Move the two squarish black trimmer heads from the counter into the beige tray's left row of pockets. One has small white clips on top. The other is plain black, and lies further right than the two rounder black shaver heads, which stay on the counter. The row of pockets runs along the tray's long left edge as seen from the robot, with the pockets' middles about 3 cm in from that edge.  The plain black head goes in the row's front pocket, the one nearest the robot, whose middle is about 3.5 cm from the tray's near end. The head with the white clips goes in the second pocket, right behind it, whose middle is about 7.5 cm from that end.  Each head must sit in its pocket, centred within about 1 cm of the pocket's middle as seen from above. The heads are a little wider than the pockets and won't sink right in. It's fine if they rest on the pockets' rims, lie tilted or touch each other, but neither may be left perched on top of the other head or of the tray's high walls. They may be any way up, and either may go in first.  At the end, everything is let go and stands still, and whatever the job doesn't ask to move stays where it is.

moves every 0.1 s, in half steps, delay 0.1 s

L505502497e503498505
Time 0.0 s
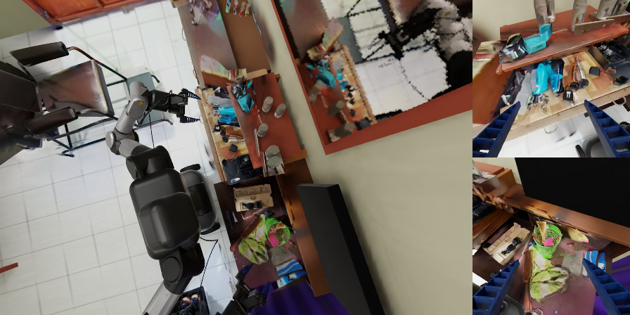C583 R526762150560560554567500426102e419725113 L454763345581558498497501400102e361758308

L518508491494502504500e507496517
L536516480489506509500e515490537
L552522469487510515500e525484552
L559528460486510518500e534476564
L562534453486510525500e540470570
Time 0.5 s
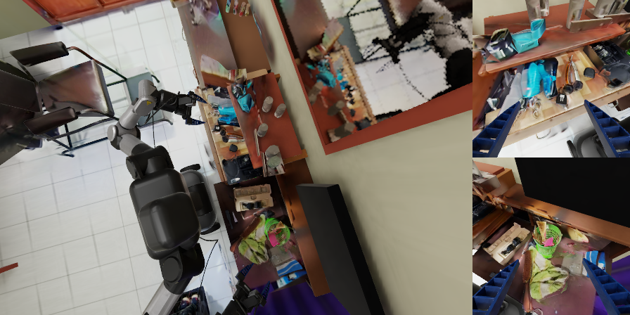C583 R526762150560560554567500426102e419725113 L462767341576564490494492400102e364756315

L559542450488510530500e547460574
L551548447491508533500e553452574
L539552452494502536500e557446569
L525554462500498540500e559438564
L511554474506496540500e559432557
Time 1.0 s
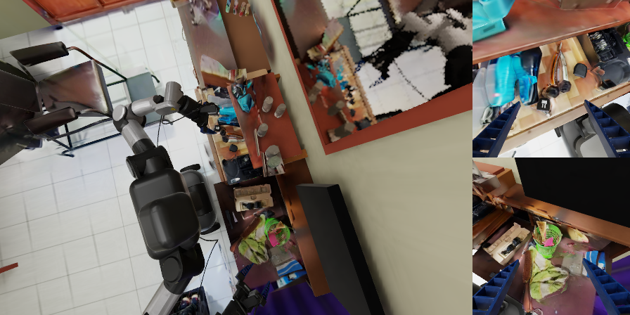C583 R526762150560560554567500426102e419725113 L474779329555582481496481402102e376744332

L500552487511492537500e557432546
L489546501514488534500e551432536
L482538511515488530500e544434527
L479530518517488525500e538442519
L480522521517488520500e530452512
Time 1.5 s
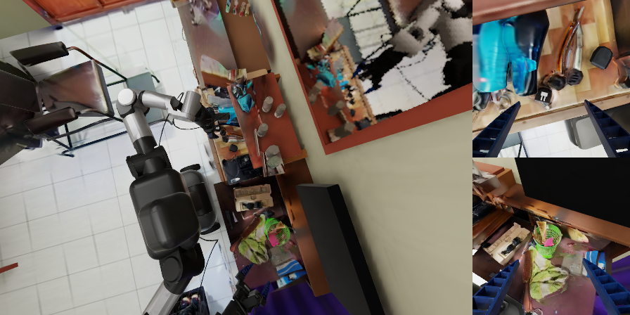C583 R526762150560560554567500426102e419725113 L472791329529596495511491401102e388728342

L484514518512490514500e523462507
L489508513508494507500e511476504
L496504507e504490501
hold
hold
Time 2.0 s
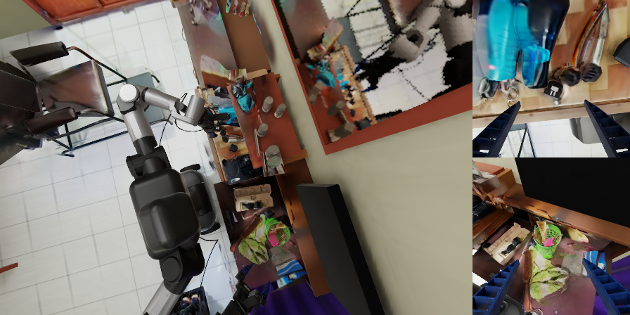C583 R526762150560560554567500426102e419725113 L470794332521598504518500402102e392721344

hold
hold
L501504498500502500460
L501510498501502498460
L499516497501502496461
L497522495500504494480e483490494
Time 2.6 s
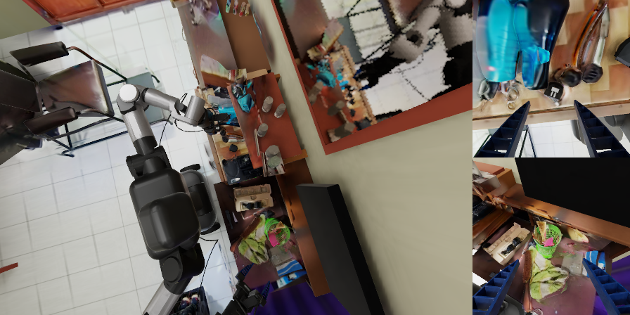C583 R526762150560560554567500426102e419725113 L470795332522598504517501401064e392722344

L499526496501506492492e479490493
L496528499502506492500
L501528498500502494500
L503528499
L503524499
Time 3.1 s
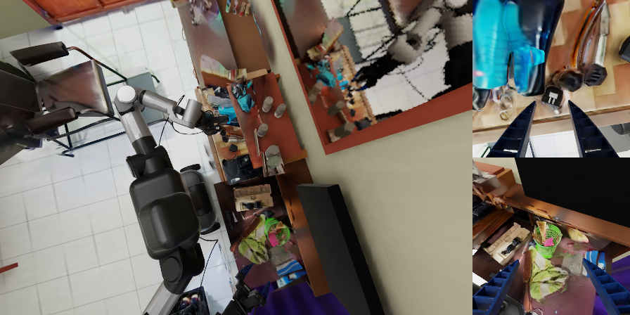C583 R526762150560560554567500426102e419725113 L470801331528596504513500401051e388723343

L506520500e513486504
L506514502e511488504
L503512503
L503506503500500500460
L501502503500500500460
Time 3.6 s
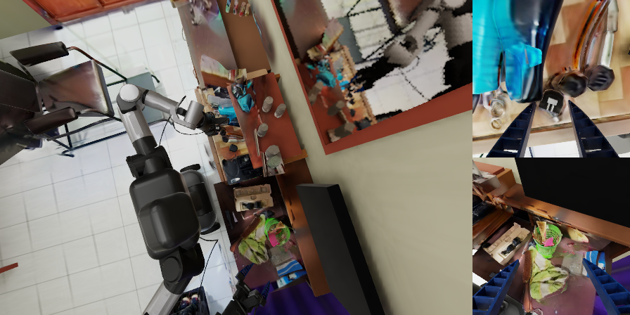C583 R526762150560560554567500426102e419725113 L471805331528596504513500401046e390721343

L502500501500500500461
L500500500500500500461
L500500500500500500461
L494490498
L489480494
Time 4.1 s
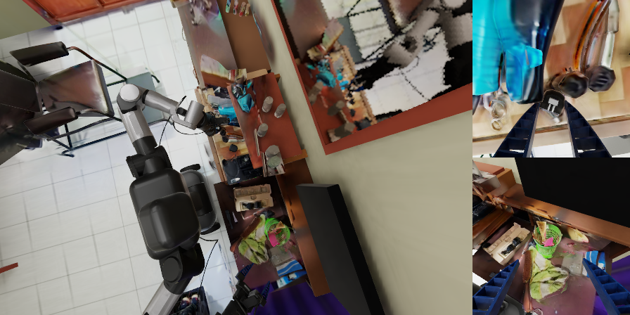C583 R526762150560560554567500426102e419725113 L471805331528596504513500401039e390721343

L487478494500500500462
L492478493500500500465
L494474494498500499485
L494472494
L500500500
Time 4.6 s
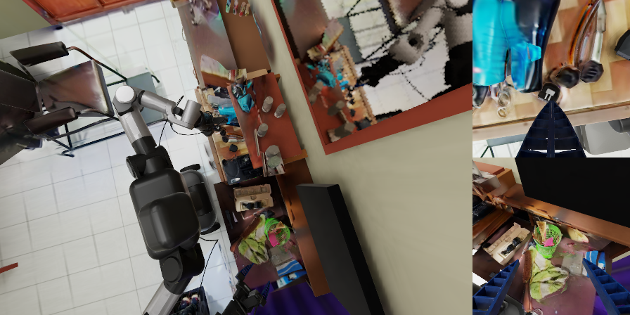C583 R526762150560560554567500426102e419725113 L469799330528596504513500401000e387722342

L500500500
L497496501
L500494500
hold
hold
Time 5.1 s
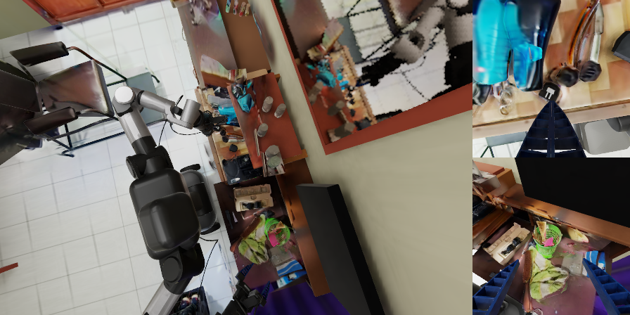C583 R526762150560560554567500426102e419725113 L469798330529596504513500401000e386722342

L499502497500500500540
L499502497500500500540
L498502499500500500540
L498500499500500500534
L500500500500500500521
L500500500500500500509
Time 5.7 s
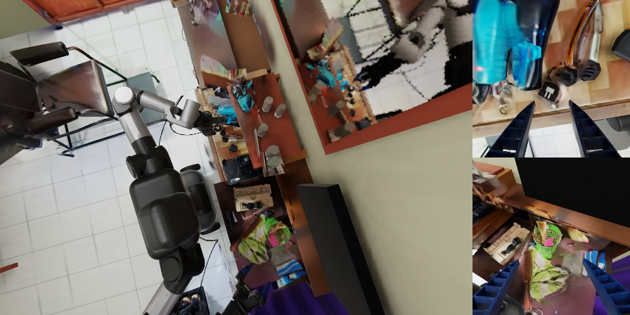C583 R526762150560560554567500426102e419725113 L469798330529596504513500401058e386723342

hold
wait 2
L502508501500502494500
L502516501500506487500
L503522499501506485500
L504522499501504485500
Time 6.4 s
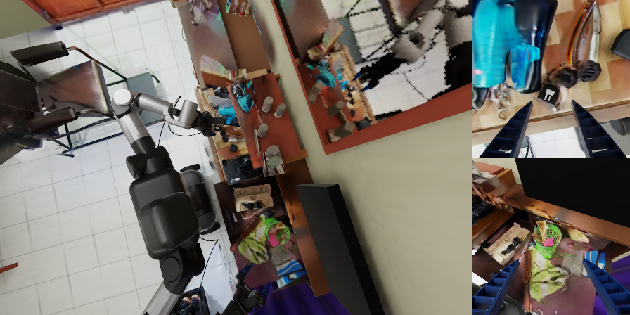C583 R526762150560560554567500426102e419725113 L469800330535594504509500400062e382727340

L503518499499504489500
L501516498
L504516499
L504512501
L506508502
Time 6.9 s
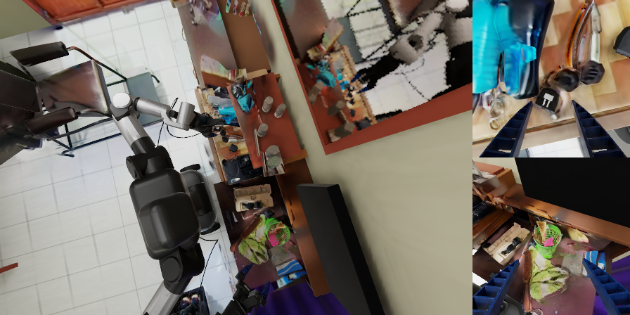C583 R526762150560560554567500426102e419725113 L470804330540592503507500400062e378731338

L506508502
L506506496
L504502493
L505498491
L500498494
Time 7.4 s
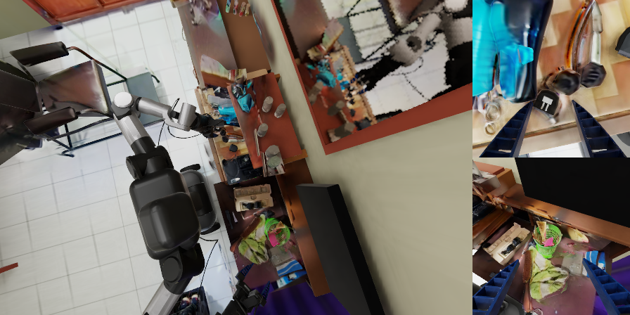C583 R526762150560560554567500426102e419725113 L471806329540592503508500400062e380732338

L496500492
L496500494
L496500494
L493500496
L493500496
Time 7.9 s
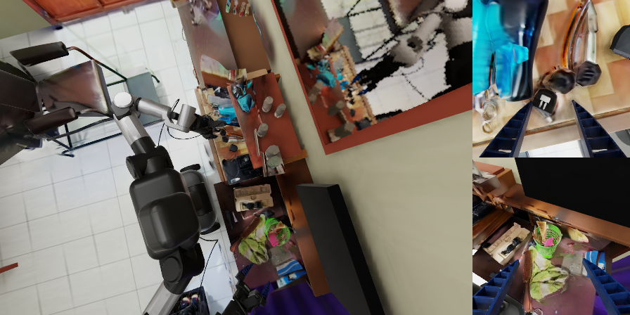C583 R526762150560560554567500426102e419725113 L471805328540591503507500400062e379732338

L496500494
L496500494
L495502496
L495502496
L496500494
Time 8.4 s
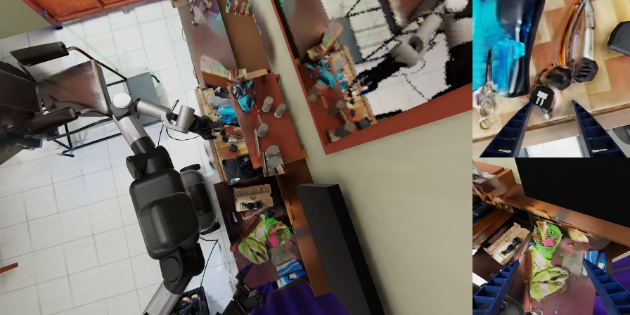C583 R526762150560560554567500426102e419725113 L469806327540591503507500400062e378732337

L496500494
L495500496
L497500497
hold
hold
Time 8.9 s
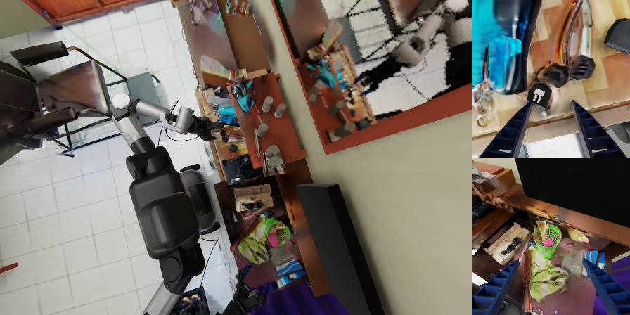C583 R526762150560560554567500426102e419725113 L469805326540591503507500400062e377732337

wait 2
L500488500
L500478500
L503472497
L506472496
L515478492503500499513
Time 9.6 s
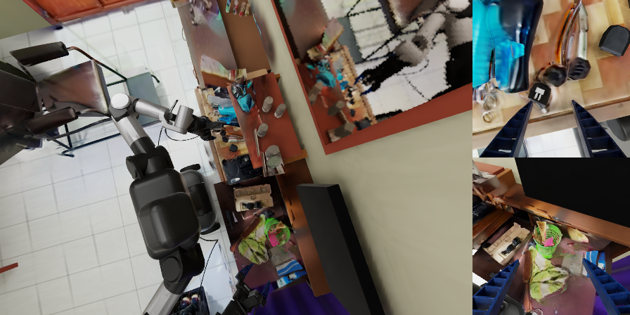C583 R526762150560560554567500426102e419725113 L469801325540592503508499400062e378731337

L525484489503500499513
L521490486502502501508
L521494486500502500513
L524498485500502500513
L526500485501502498508
